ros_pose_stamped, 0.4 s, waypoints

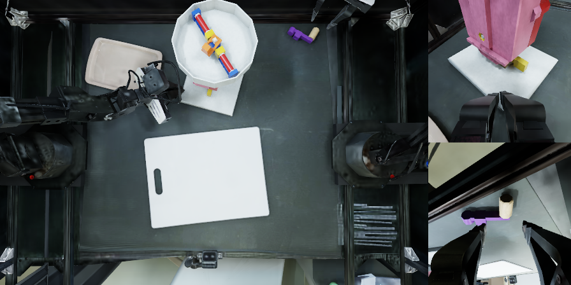R 393 -332 57, -30 19 -93, -52 -86 -1, 44. L 191 86 49, 37 -73 -58, -89 -45 1, 0. Camera 15 -8 701, 3 -1 -100, 0 -100 1
right_pose: {position: {x: 0.3928, y: -0.3319, z: 0.0574}, orientation: {x: -0.948, y: 0.263, z: 0.173, w: 0.053}}
right_gripper: {position: 0.0439}
left_pose: {position: {x: 0.1908, y: 0.0858, z: 0.0488}, orientation: {x: 0.758, y: -0.463, z: 0.390, w: 0.242}}
left_gripper: {position: 0.0000}

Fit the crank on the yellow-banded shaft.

right_pose: {position: {x: 0.3863, y: -0.3332, z: 0.0448}, orientation: {x: -0.946, y: 0.268, z: 0.177, w: 0.053}}
right_gripper: {position: 0.0425}
left_pose: {position: {x: 0.1898, y: 0.0849, z: 0.0484}, orientation: {x: 0.758, y: -0.464, z: 0.390, w: 0.242}}
